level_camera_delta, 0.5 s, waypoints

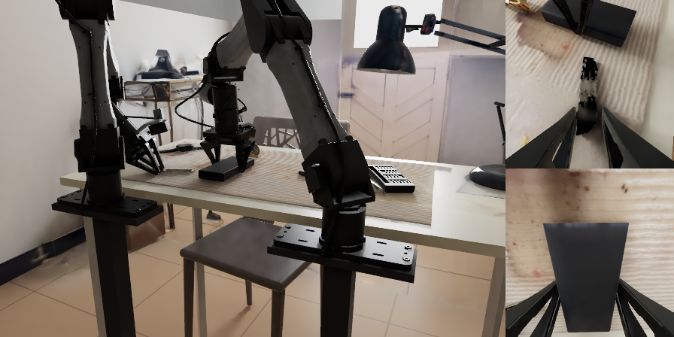R -59 258 953, 3 100 6, 90 0 -44, 71. L -238 262 953, 64 77 -2, -2 0 -100, 38. Camera 279, 0 27 96, 100 0 0

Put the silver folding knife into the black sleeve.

R500496500501500500459 L500497500501500501462
